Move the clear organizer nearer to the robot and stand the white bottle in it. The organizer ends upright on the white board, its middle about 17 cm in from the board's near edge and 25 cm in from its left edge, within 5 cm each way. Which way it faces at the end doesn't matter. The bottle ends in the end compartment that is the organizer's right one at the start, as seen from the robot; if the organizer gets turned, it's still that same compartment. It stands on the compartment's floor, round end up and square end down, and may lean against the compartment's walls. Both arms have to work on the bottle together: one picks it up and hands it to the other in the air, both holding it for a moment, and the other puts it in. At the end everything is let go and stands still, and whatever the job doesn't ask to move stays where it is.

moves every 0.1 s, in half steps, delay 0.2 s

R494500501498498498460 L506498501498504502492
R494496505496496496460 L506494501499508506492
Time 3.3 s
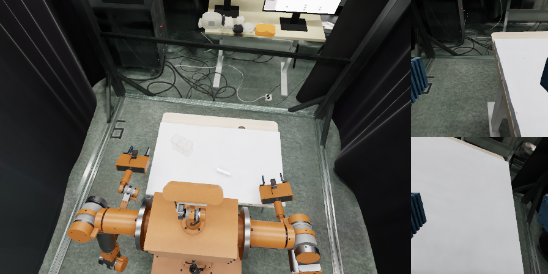C559 R592816379508539592596471505089e600791233 L405809420511535593599500488088e386804276

R486494505492494497465 L514488505499518510500
R481494508489492495478 L525486506497524512500
R471490511487488491490 L533480509494530517500
R465488511483486492500 L539478510492538521500
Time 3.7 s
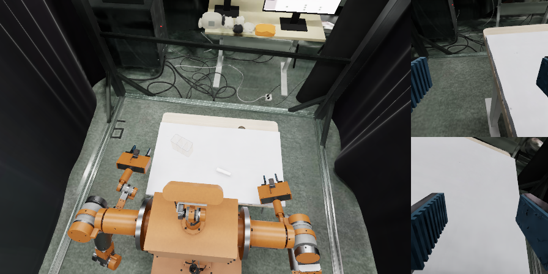C559 R589816379505545589595471509051e601792237 L409809420519539590598503478082e377803281

R457486514481484490500 L541472514494542523500
R451486517479480488500 L541474514494542523500
R450484519477480490500 L541476514494542523500
R451484519477482488500 L541476514494540521500
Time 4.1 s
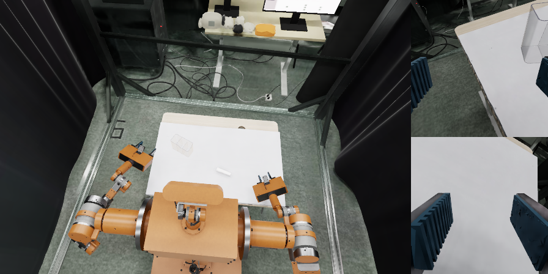C559 R580816380498558581591467525045e604797250 L418806421537549578586513451082e352796300

R450486521477480488500 L542476516494542521500
R446488521477480490500 L542480516494542523500e443408628
R448490521477480490500 L542482516496540520500
R446492521477480490500 L542482518496540520500
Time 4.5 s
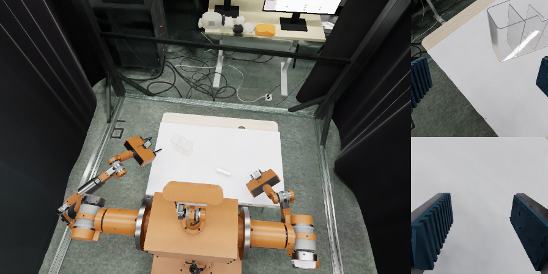C559 R568815382493574566583467546045e602804275 L429803422552561559563520425082e336780327

R448496521477480490500 L544484516494542521500
R446500519477480490500 L546482518494542521500
R448502519477480488500 L546486520494540521500
R445504517475480488500 L548488520494542519500
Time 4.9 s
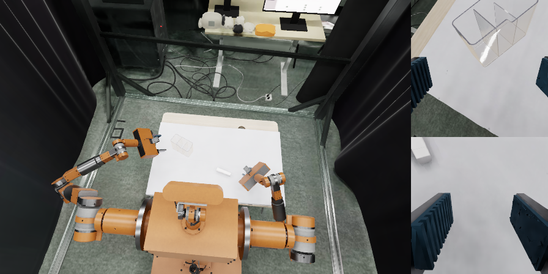C559 R557815384490587549572472564045e594805301 L438802424557574537532522408082e334763351

R445506517475480490500 L548490518494542517500
R447510517475480490500 L548494516494540517500e585484573
R449512517475482490500 L550498518494540519500e601494569
R447514515475482490500 L554498517494540519500
